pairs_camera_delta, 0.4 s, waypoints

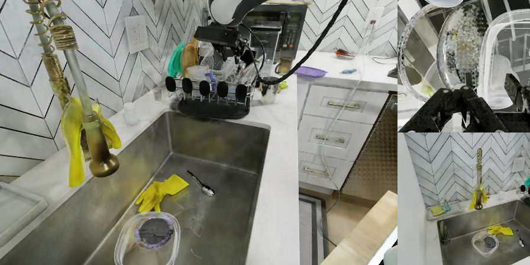R 122 -276 803, 25 51 82, -83 -33 45, 42. Camera 618, 0 -84 -54

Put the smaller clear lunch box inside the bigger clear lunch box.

position x=+0 y=+10 z=+8 rotation rx=-1.5 ry=-1.5 rz=-0.2 grip=+1
